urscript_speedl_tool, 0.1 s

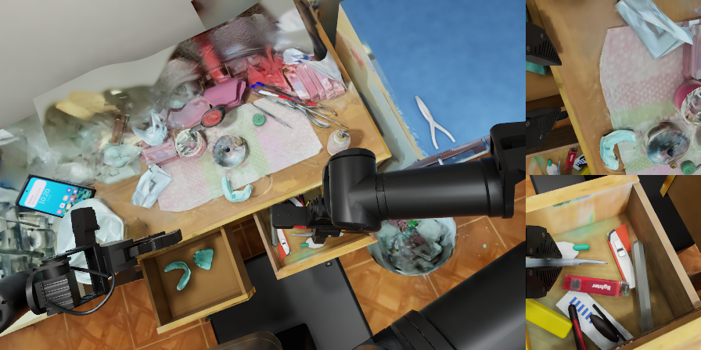R 14 825 -20, -13 96 -25, -1 25 97, 10. L -344 690 -26, 36 90 24, 91 -40 11, 52. Camera 769, -16 97 17, 99 16 0

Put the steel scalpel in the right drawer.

speedl(in_tool([-0.002, 0.005, 0.015, 0.00, 0.00, 0.00]), a=5) # right
rq_move(255) # right
speedl(in_tool([0.000, 0.000, 0.000, 0.00, 0.00, 0.00]), a=5) # left
rq_move(133) # left
